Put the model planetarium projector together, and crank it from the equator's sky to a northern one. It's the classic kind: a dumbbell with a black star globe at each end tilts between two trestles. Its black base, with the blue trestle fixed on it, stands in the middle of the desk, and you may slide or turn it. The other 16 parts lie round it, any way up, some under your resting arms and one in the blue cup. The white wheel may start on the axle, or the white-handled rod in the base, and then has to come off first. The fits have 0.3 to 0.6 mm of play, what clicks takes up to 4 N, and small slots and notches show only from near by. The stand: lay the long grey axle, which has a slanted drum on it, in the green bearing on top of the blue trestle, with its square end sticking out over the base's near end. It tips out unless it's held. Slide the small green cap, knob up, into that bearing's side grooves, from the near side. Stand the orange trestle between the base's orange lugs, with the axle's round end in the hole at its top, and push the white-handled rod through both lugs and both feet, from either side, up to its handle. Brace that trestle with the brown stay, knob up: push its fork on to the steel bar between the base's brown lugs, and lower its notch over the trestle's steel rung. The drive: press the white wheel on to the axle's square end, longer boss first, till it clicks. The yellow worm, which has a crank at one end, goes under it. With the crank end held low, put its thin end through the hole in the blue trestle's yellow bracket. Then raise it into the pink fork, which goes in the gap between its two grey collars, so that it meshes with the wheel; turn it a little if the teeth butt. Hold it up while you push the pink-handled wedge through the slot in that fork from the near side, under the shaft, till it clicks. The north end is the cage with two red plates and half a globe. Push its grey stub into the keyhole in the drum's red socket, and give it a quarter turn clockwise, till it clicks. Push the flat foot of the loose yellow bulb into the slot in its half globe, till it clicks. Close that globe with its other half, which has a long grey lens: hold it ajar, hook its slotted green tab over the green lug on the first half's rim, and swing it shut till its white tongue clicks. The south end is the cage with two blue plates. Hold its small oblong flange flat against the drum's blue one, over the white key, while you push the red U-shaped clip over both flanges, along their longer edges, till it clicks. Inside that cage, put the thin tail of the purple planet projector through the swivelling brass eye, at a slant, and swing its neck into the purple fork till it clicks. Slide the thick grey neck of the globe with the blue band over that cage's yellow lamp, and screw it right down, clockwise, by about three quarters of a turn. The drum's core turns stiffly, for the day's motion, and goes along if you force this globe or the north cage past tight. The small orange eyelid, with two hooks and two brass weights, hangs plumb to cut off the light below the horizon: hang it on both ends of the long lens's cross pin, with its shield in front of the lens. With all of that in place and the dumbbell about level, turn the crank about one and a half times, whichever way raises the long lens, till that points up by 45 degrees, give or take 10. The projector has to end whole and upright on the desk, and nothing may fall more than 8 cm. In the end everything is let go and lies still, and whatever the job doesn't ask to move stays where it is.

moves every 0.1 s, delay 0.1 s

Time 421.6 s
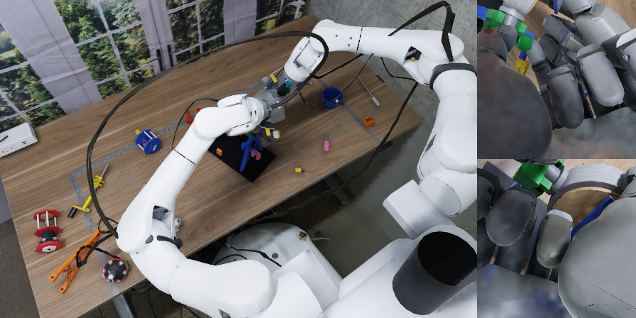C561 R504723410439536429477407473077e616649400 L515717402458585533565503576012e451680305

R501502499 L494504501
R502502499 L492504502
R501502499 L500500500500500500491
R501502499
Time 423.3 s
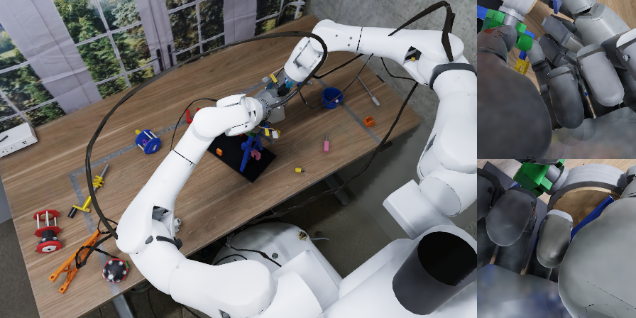C561 R504723410439536429477407473077e616649400 L515717402459585533566502575012e451680305

R501502500 L497504498
R501502499 L496504499
R502502499 L495504500
R501502500 L494504501
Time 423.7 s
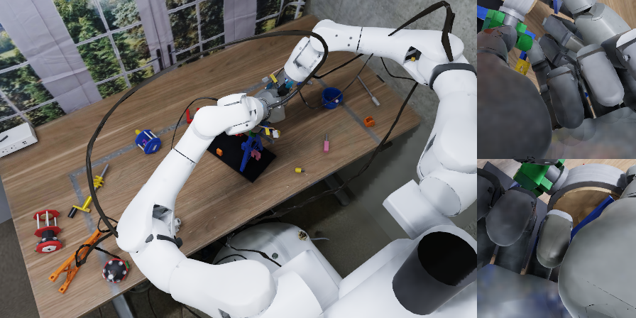C561 R504723410439536429477407473077e616649400 L515717402459585533566503575012e451679306

R501502500 L492504501
R502502499 L492504501
R501502499 L492504501
R501502500 L492504502
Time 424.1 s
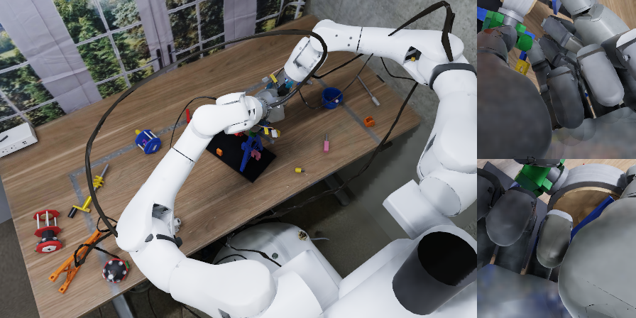C561 R504723410439536429477407473077e616649400 L514717402459585533567503575012e451679306

R501502500 L492504502
R502502499 L492504501
R502502499 L492504501
R501502500 L492504502
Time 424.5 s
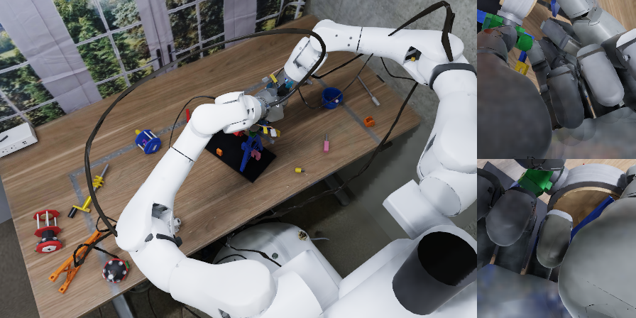C561 R504723410439536429477407473077e616649400 L514717402459585533567503575012e451679306

R501502500 L492504502
R502502500 L500500500500500500491
R502502500
R501502499
R501502499
R501502500 L499501500
R501502500 L498502499
R502502500 L498502498499499501491
R502502500 L498503498
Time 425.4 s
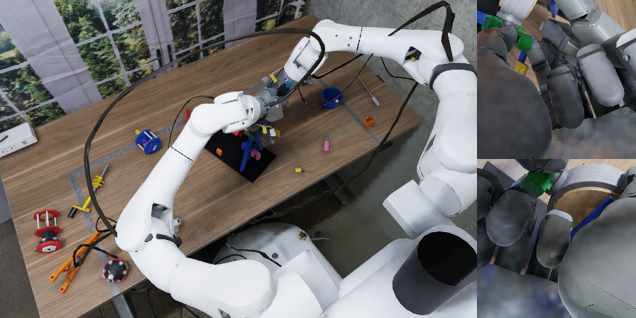C561 R504723410439536429477407473077e616649400 L514717403459585533566503575012e451679306

R501502499 L498503498
R501502499 L497504497499499502491
R501502500 L497504497
R502502500 L500500500500500500491
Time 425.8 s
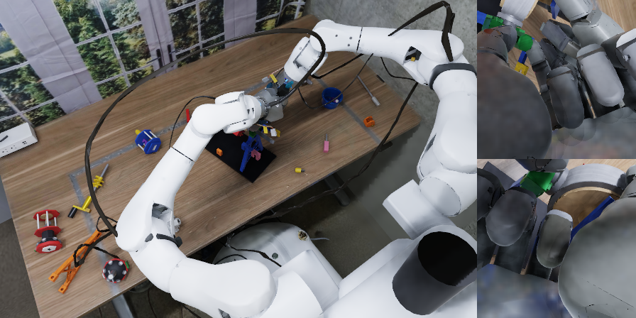C561 R504723410440536429477407473077e616649400 L514717403458585532566504575012e451679306

R502502500
R501502500
R501502500
R502502500
R502502500
R501502500
R501502500
R502502500
R502502500 L499501499
R501502500 L499501499
R501502500 L498502498500500501491
R502502500 L498502498
R502502500 L498503497499500502491
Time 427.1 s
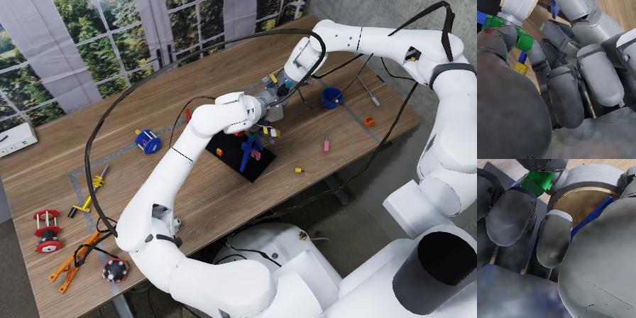C561 R504723410440536429477407473077e616649400 L514717402458585533566503575012e451679306

R501502500 L497503497
R501502500 L497503497
R502502500 L500500500500500500491
R502502500
R501502500
R501502500
R502502500
R502502500
R501502500
R501502500
R502502500
R502502500 L499501499
R501502500 L499501499
R501502500 L499502498499500501491
R502502500 L498502498
R502502500 L498503498
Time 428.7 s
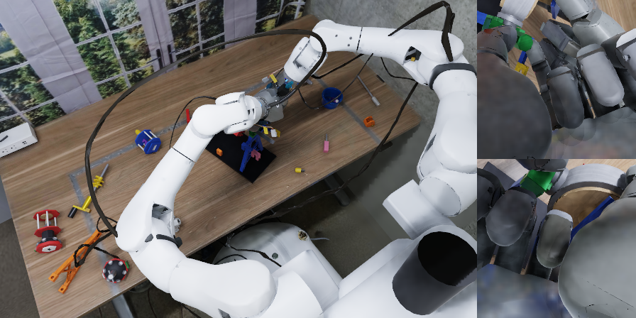C561 R504723410440536429477407473077e616649400 L513717402458585532566504575012e451679306

R502502500 L498503497
R502502500 L497503498
R502502501 L497503498
R502502501 L497503499
R502502501 L496503499
R502502501 L496503500
R502502501 L495503500
R502502501 L495503500
R502502501 L494503501
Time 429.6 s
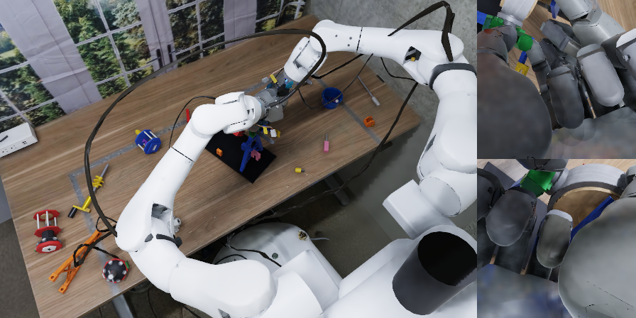C561 R504723410440536429477407473077e616649400 L513717402458585533566504575012e451679306

R502502501 L494503501
R502502501 L493503502
R502502501 L493503502
R502502501 L492503502
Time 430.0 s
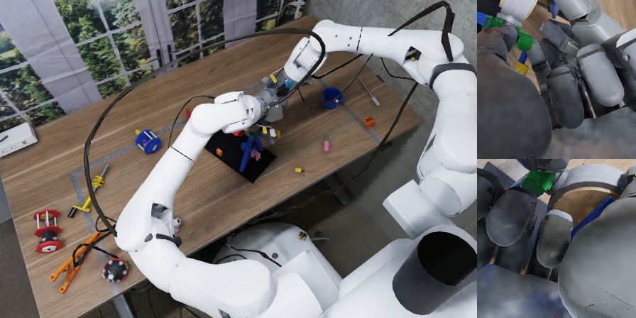C561 R504723410440536429477407473077e616649400 L513717403459585533567504574012e451679306

R502502501 L493503502
R502502501 L493503502
R502502501 L494503501
R502502501 L494503501
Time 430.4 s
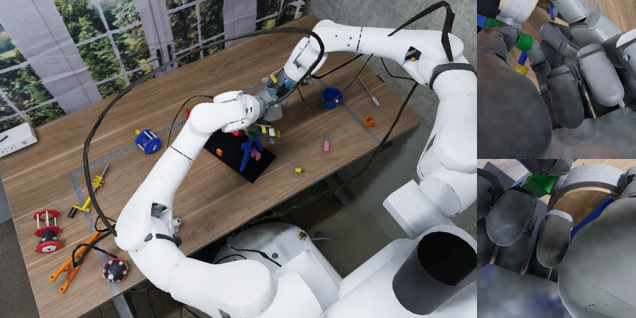C561 R504723410440536429477407473077e616649400 L513717403459585532567504574012e451678306

R502502501 L494503501
R502502501 L494503501
R502502501 L494503501
R502502501 L494503501
R501502501500500499514 L497502500499499501521
R501501500500500500514 L499500500500500500521
R501501500500500500512 L500500500500500500514
R498497500 L502498501
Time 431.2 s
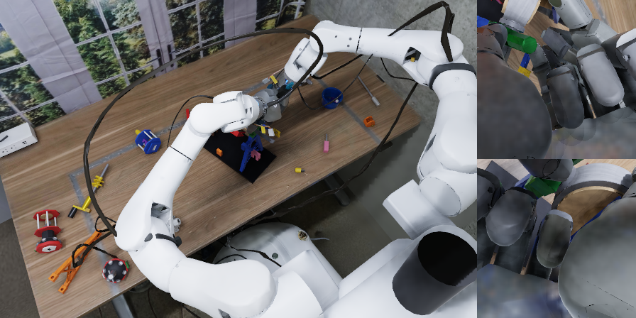C561 R505725410440536429476407473085e616649400 L512717403458585532566505575027e451678306

R497496501 L502497501
R497496501 L502497501
R497496501 L501497501
R497495501 L501497501
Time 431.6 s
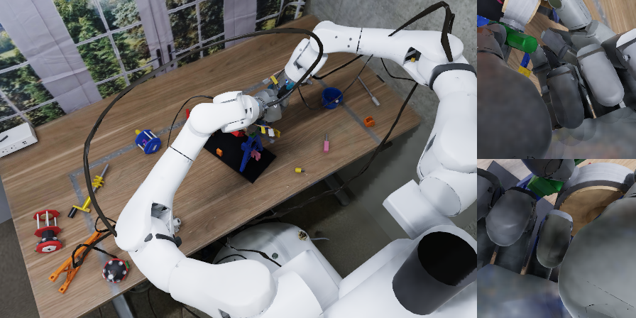C561 R505725410440536429476407473086e616649400 L512717402458585532566505575028e451679306

R497495501 L501497501
R497496501 L502497501
R497496501 L502497501
R497496500 L501498501
R497496500 L501498501
R497496500 L501498501
R497496500 L501497501
R497496500 L501497501
R497496500 L501498501
R498497500 L501498501
R499498500 L501498501
R499498500 L501498501
R499498500 L501498501
L501498501
hold
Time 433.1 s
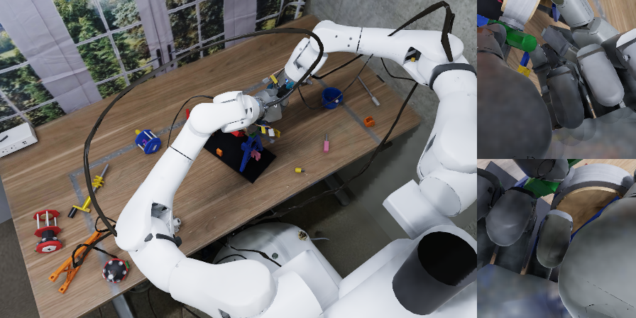C561 R505724410440536429476407473086e616649400 L513717403459585532566505575028e451679306

hold
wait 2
R501498504 L505498495
R503496508 L510497491
R506493517 L515492486500498499500
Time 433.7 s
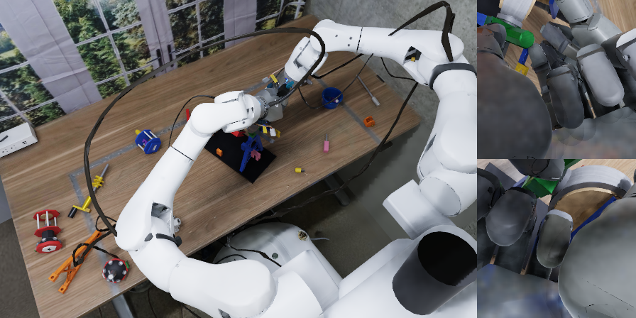C561 R505723410440535428477406473086e616649400 L514716402459585532566504575028e451679306

R507489521 L517487484500495498500
R506487525503505504500 L504485493501490495500
R506488526506508507500 L490486502501485493500
R507498520506509508500 L477491505500482494500
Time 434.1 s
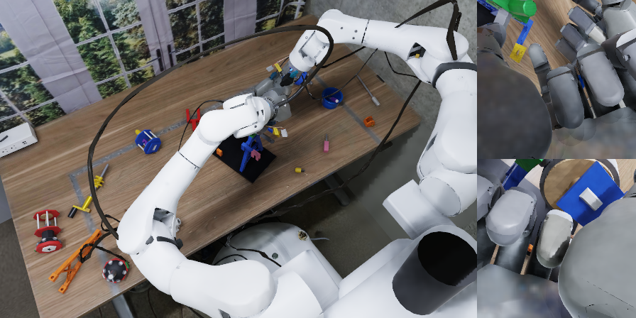C561 R507718419436535432479406471086e619648399 L517711398459587528558500581028e451681305

R503505512505508508500 L476494504499482494500
R503514508504507507500 L472498502499482494500
R503517508504507507500 L470500500500482494500e491501483
R503518506503506505500 L468503497500482494500e490500480
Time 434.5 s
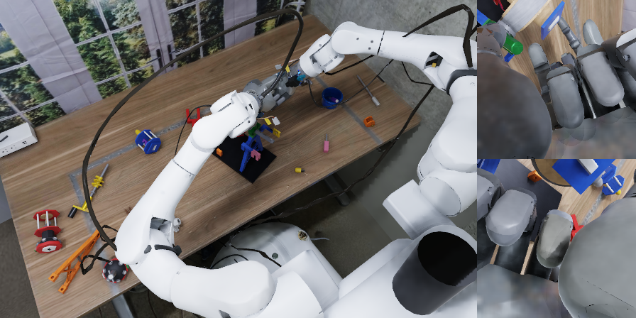C561 R508719426424532443487407465086e628651395 L507708401462591518535497594028e450683300

R503518503502504503500 L467505495499482495500
R502512500 L466508492498482496500
R503507500 L465509491499481496500
R502504500 L479507493499489497500e493497486
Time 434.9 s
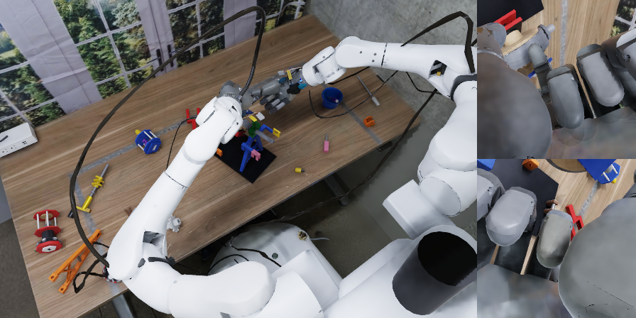C561 R508724427420530448490407464086e632654394 L491709399465593506505495600028e446684292

R502503500 L480508491499490497500e491494485
R502503500 L472508489499486498500
R502503500 L476509489499489498500
R502503500 L478510487499490498500
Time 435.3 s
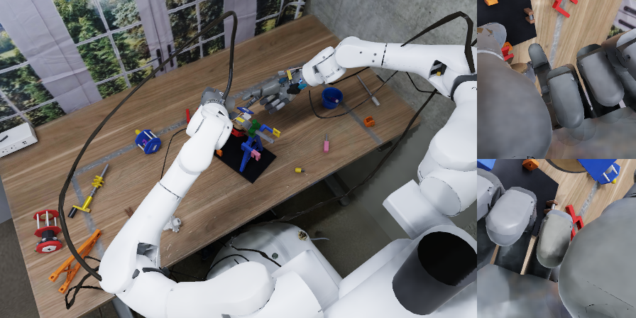C561 R508724427420529448490407463086e632654394 L483711396468595501491496600028e444684287

R502503500 L473511485499487498500
R502503500 L474511486498488498500e493493483
R502503500 L476512484498488498500e492491482
L472512482499487499500
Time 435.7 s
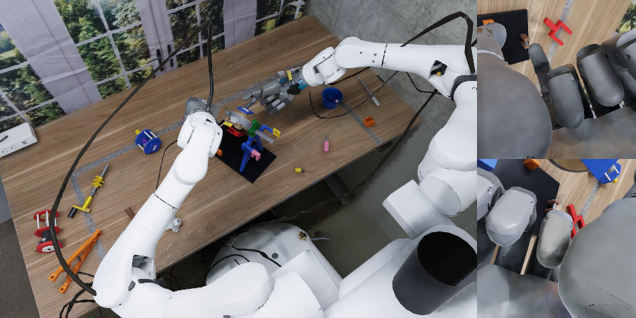C561 R509724427420530448489408463086e632654394 L472715391472596494472498596028e442683279

L474513481499488499500
L475515479498488499500
L473514478498488499500
L473514478498487499500e495491480
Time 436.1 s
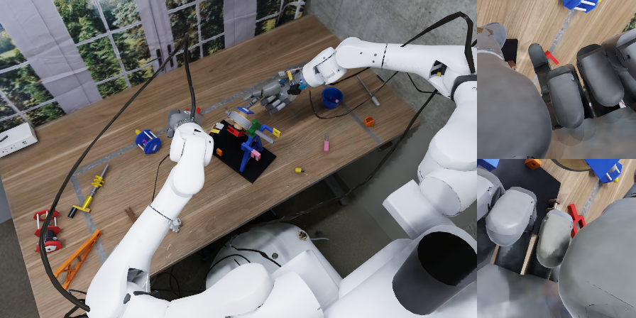C561 R509725427420530448489408463086e632654394 L462719385474596489458499591028e441682273

L473514477499487499505e495489480
L474514476499488500505
L474515475499488500500
L485512483498493500500
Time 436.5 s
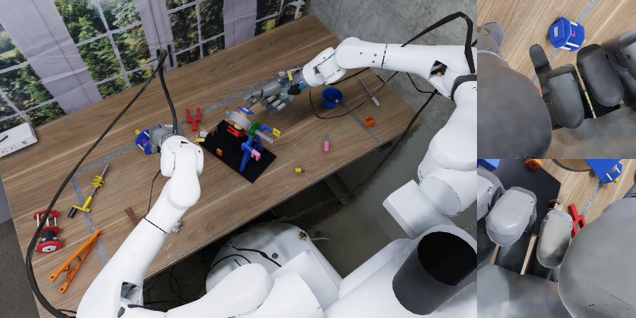C561 R509725427420530448489408463086e632654393 L451723376477596484442500582031e440679266

L485511482499493500500
L479511478499490500500
L474514473499488500500e499490482
L485510483499493500500e498491489
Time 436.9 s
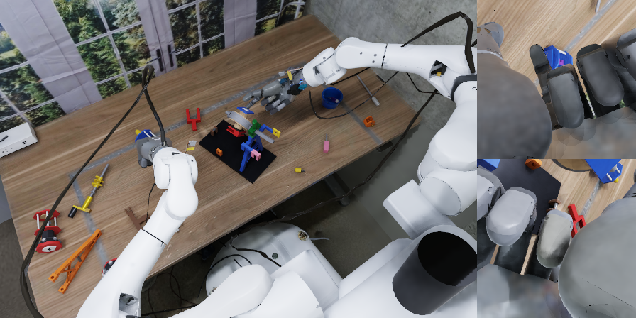C561 R509725427420530448489408463086e632654393 L441728368480596481430500572032e440678259

L487511482498494500500
L482512478499492501500
L476514472499489501500
L486511481499493500500
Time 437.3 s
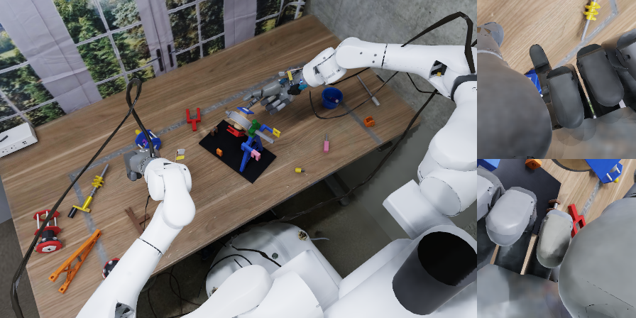C561 R509725427420530448489408463086e632654393 L434731360482596478423500563032e439675254

L487510481499493500500
L482510476500491501500
L477513471499489502500
L486510481499494501500
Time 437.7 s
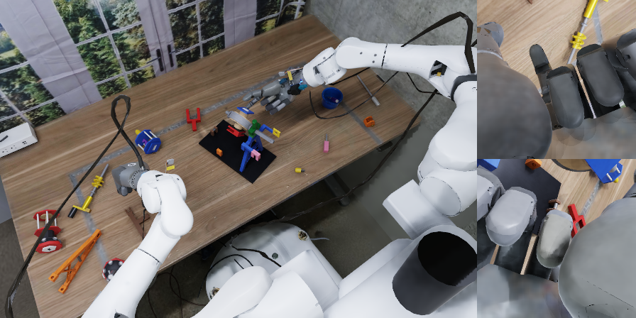C561 R509725427420530448489408463086e632654393 L427734352483596476416498554032e440673250

L487511480499494500500
L482512474500491501500
L478513470500489502500
L488510480499494501500
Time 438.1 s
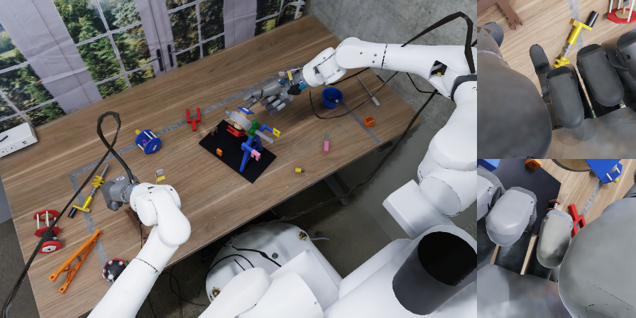C561 R509725427420530448489408463086e632654393 L420738343484596475410497544032e441671246

L487510479499494501500
L483512474500491502500e506503488
L479514468499489502500e507504487
L488511478499493501500
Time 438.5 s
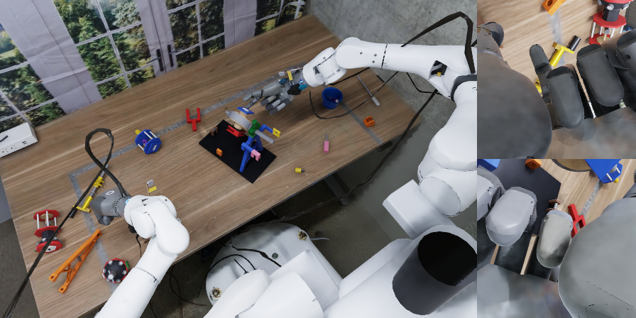C561 R509725427420530448489408463086e632654393 L414741336484595474407494535032e442671243

L487510479500494501500
L483511475501492502500
L480513469500490503500e506503489
L487510479499494502500e506508491
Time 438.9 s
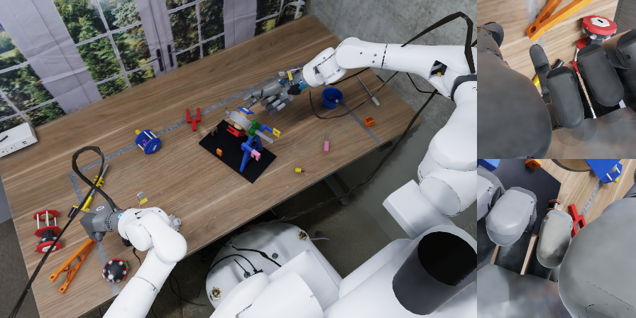C561 R509725427420530448489408463086e632654393 L408745328485595474404492525032e443671239

L490510481499495501500
L489510481500494502500
L488510481500494502500
L491509485500496501500
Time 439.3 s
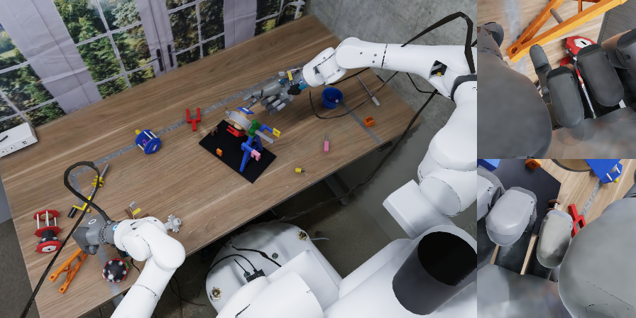C561 R509725427420530448489408463086e632654393 L403748321485595473402489517032e445673236

L493507488500497501500e508512491
L493505491500497501500e510515491
L496509490500497500500
L496508491
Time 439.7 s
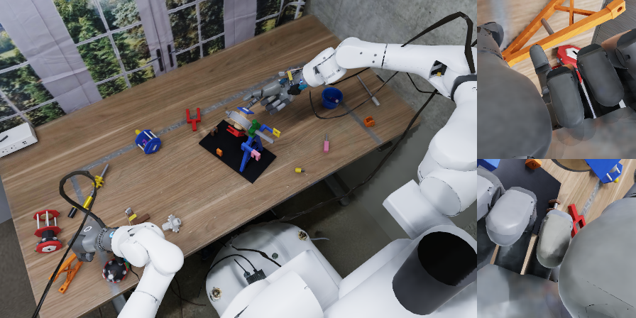C561 R509725427420530448489408463086e632654393 L400750317484595473402487513032e447676234

L496505493500498501500
L496505493e509514494
L497507494e511517493
L499507493
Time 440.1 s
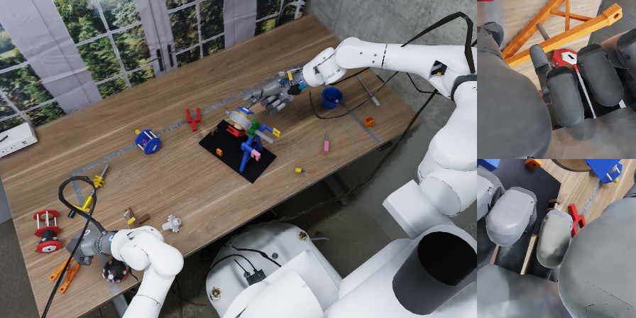C561 R509725427420530448489408463086e632654393 L398752315484595474402486511032e449679232

L499502496
hold
hold
L500502498
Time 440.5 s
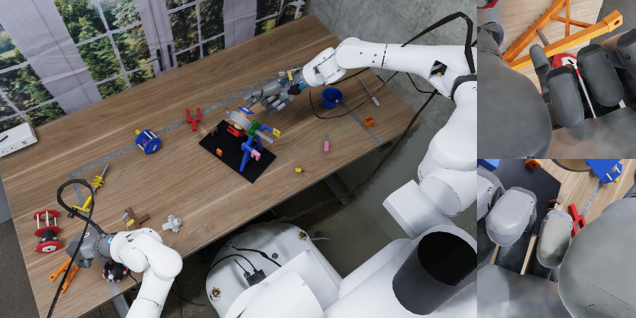C561 R509725427420530448489408463086e632654393 L398752314484595473401486510032e450681231

L500502498
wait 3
L491500504497502500500
L483500509494505500500
L473500514491509500500
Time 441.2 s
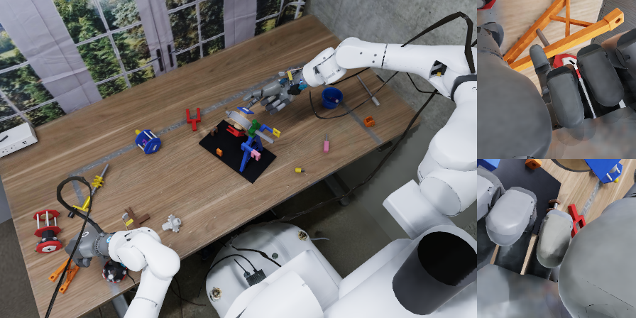C561 R509725427420530448489408463086e632654393 L396753315484594471402487513032e450681232

L468501516489512499500e497504509
L476499511493508499500e501507505
L479500509495507497500
L480504511494510495500
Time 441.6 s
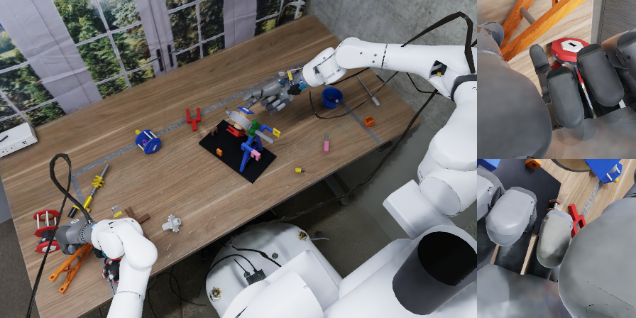C561 R509725427420530448489408463086e632654393 L388755320481590462404492529032e449682235

L482500509495508497500
L486502504497505498500
L491509500498504498500e503508501
L494509498499503499500e505511499
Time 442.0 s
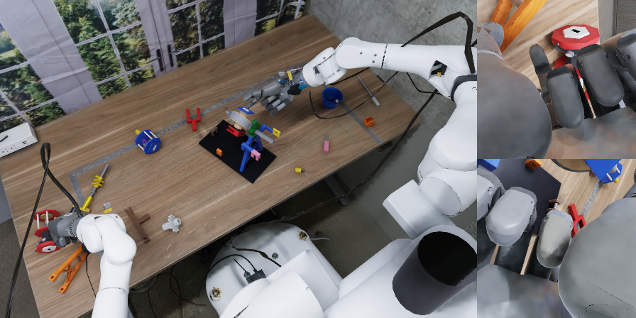C561 R509725427420530448489408463086e632654393 L382756323481589458408499539032e448681237

L497508497
L497507496
L498507496
L499507496
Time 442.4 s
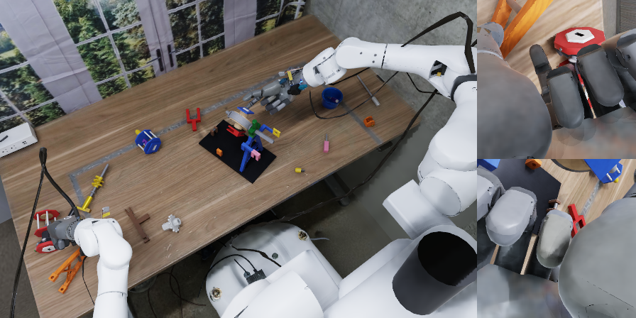C561 R509725427420530448489408463086e632654393 L381760322481589458409500541032e449684236

L499508496
L499508496e505509500
L500506497e505509500
L501504498500499499467
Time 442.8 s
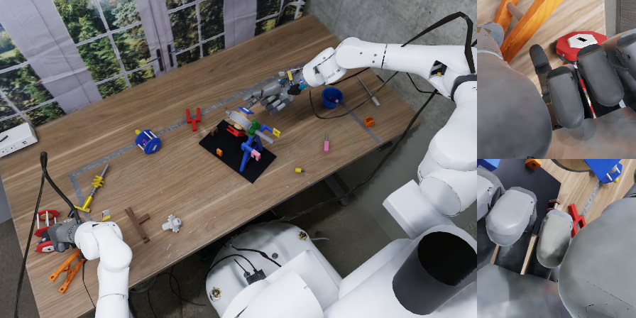C561 R509725427420530448489408463086e632654393 L380762321481589458409499541032e450685236

L499501498499499499467
L499500499499500500492
L500500500500500500492
L501500500500500500492
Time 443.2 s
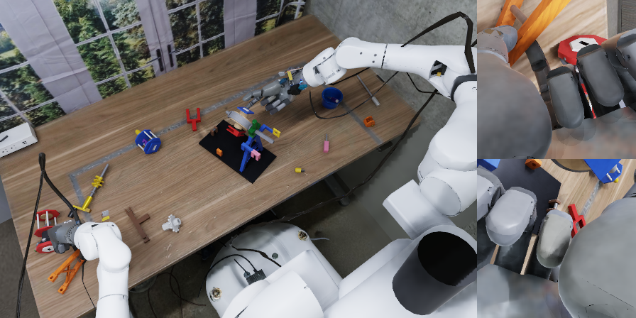C561 R509725427420530448489408463086e633654393 L380763321482589458408500540011e450686236

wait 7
R509502508501502498495 L499493500
R518504516502504497495 L500486500
R525508521503505496491 L500479502
R526510522504505495494 L501476504502500500492
R527512522504505495500 L501475505
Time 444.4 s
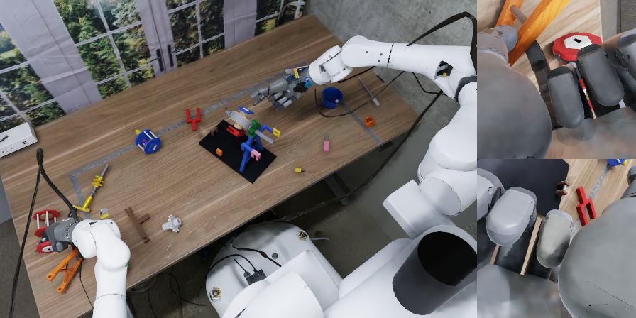C561 R516727433419535453483409461078e635653392 L381758321482589458408501540011e450684235

R516507513502503497500 L500484503e502502497
R517507512502504497494 L506482509504501498492e504505497
R523510515502505495494 L514479515507501495492
R529513519503506494500 L514470519508501496492
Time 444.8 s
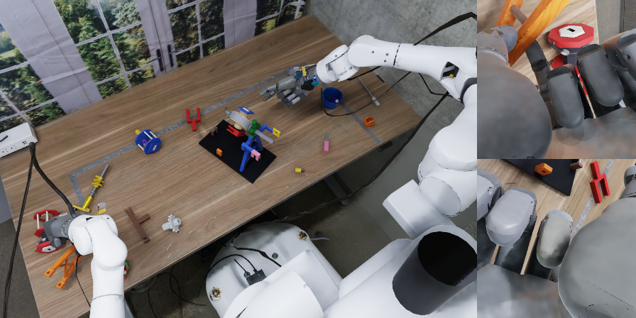C561 R525730440418541460476412459073e638653390 L383751323485591461409502541011e450683234

R529513518503505495494 L516472522509501496492
R530513517503505495494 L519477524509501495492
R529513517503506494500 L520479525510501494492
R518508511502504496500 L512485517507501497492
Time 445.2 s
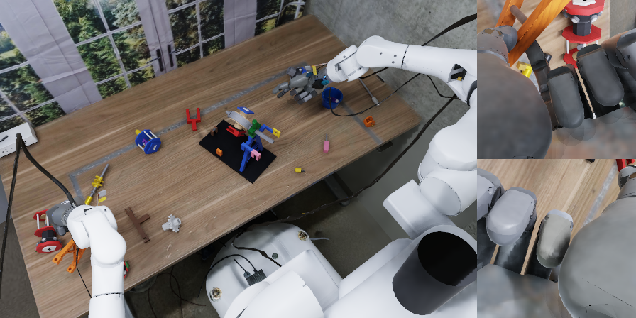C561 R538736448419550470465417457065e642653388 L392740333493596474410505543011e450684234

R519508509501503497494 L511485517507500497492
R526511512502504495494 L517485521509500495492
R532513516503506494500 L521482526510501494492
R519508508501503496500 L512487517507501497492
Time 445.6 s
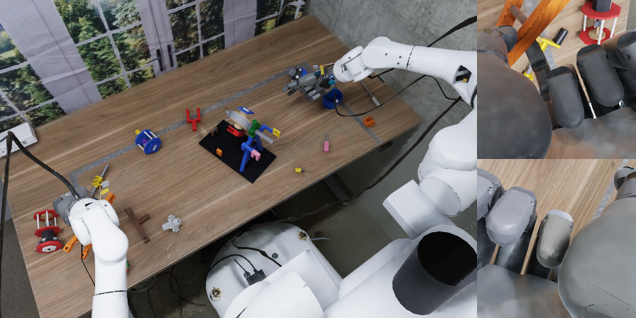C561 R546739452420555475459420457059e644653386 L398736339498598482410506543011e451686235

R520508508501503496494 L513487518507501497492
R526509511502504495494 L518486523509501495492
R533511514503506494500 L522484527511501494492
R520508507502503496500 L513489518507500496492
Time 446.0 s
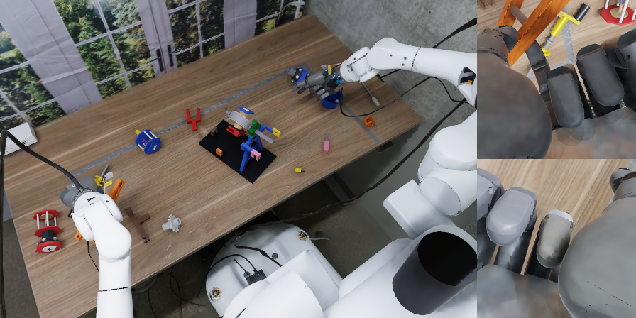C561 R556742457422560481451424458053e646652384 L405731347504600493411507545011e452689236

R520507506502503496494 L514489518507500496492
R526508509502504495494 L519488523509501494492
R533510511502505494500 L525488528511502493492
R521507506501503496500 L514491518508501497492
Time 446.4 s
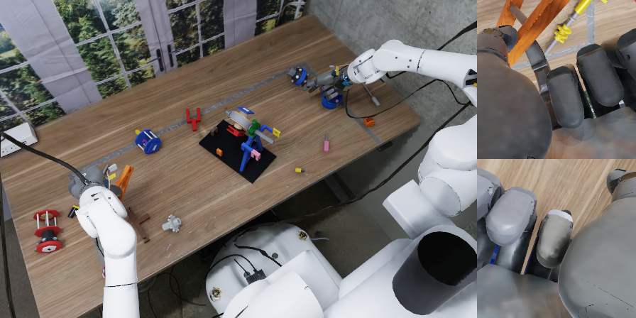C561 R566745460426566487444428458047e648652383 L412727355512599504412509547011e453693239

R522506505502503495493 L515493519507501496492
R528507507502504494493 L520493524509501494492
R535509508502505493500 L524491529511501493492
R521505506502503496500 L515493518507500496492
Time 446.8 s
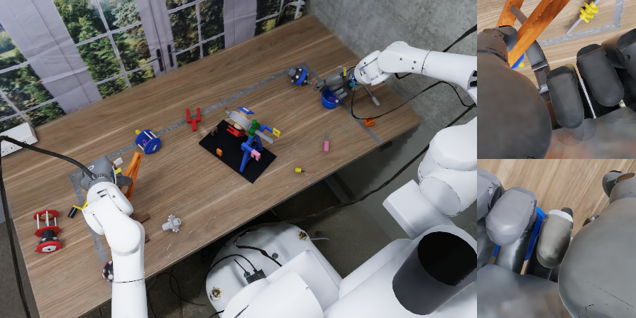C561 R576748463430571493437434460040e650651381 L419724363520597515413510549011e456698242

R524504506502504496500 L515494518507501496492
R530505507502505494500 L520494524510501495492
R537506508503505492500 L526495528512501493492
R521503505502502496500 L517497518507501495492
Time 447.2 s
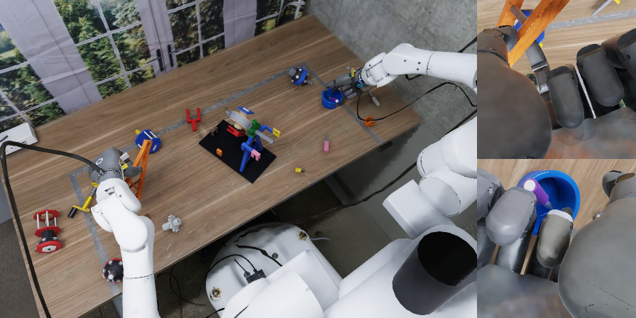C561 R589751466437577500428441462040e650648380 L428722373528592528415510551011e460704246

R521502504502503496500 L516498518506501496492
R529502506503504494500 L519496524509501495492
R536504507503505492500 L526499528511502492492
R522502504501503495500 L516500517507501495492
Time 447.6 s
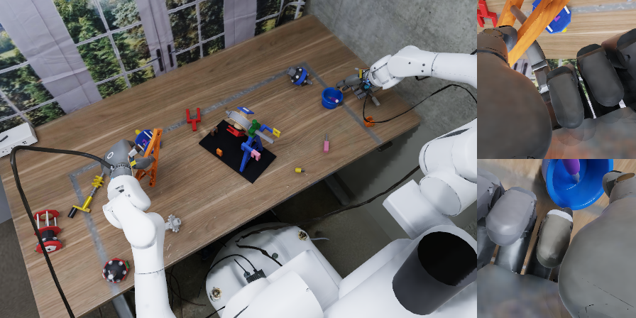C561 R600752468443582506422448464040e651646379 L436721382535586538416511554011e465710250

R522500503502503495500 L515501517507500496492
R530500504503504494500 L519500523509500495492
R537501505503505492500 L527504527510502492492
R534500504502504492500 L527505528511502492492
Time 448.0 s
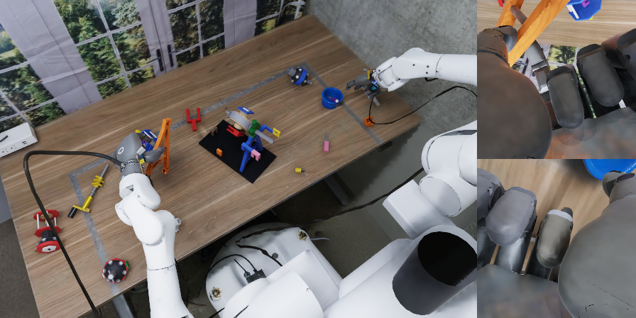C561 R609753469449586510417455467040e652645378 L441720388540579546417510555011e470714253

R530499503502504493500 L525506528511501493492
R530499502503504493500 L526508527510501493492
R524500501502503494500 L527509527510502492492e517509511
R517500501501502495500 L527509528510502492492e516508511
